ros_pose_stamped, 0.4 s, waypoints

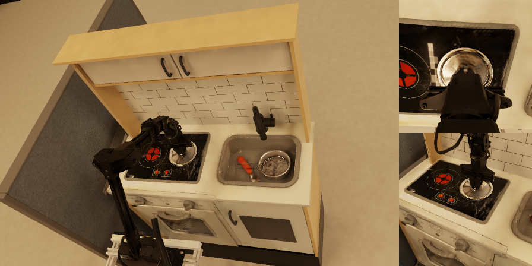R 367 7 21, 1 0 -100, 2 -100 0, 5. Camera -214 -495 931, 54 38 -75, 20 -93 -32
pose: {position: {x: 0.3674, y: 0.0071, z: 0.0209}, orientation: {x: -1.000, y: -0.009, z: -0.004, w: 0.002}}
gripper: {position: 0.0055}

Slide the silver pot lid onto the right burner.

pose: {position: {x: 0.3366, y: 0.0071, z: 0.1026}, orientation: {x: -1.000, y: -0.011, z: 0.006, w: 0.004}}
gripper: {position: 0.0301}
